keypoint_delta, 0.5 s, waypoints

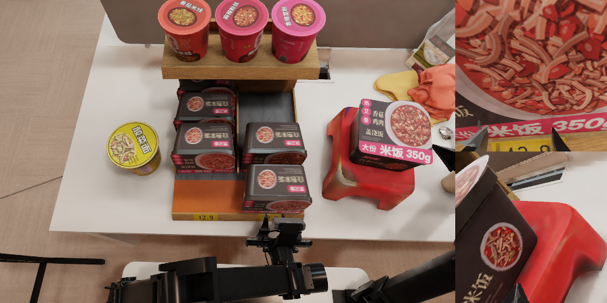R 542 693 303, -61 34 72, 74 57 36, 0. L 126 809 144, -5 39 92, 99 17 -2, 43. Camera 873, 0 92 39, 100 0 0

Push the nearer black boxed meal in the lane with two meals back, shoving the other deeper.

R499499501497498499496499498 L500494562501492505492490502
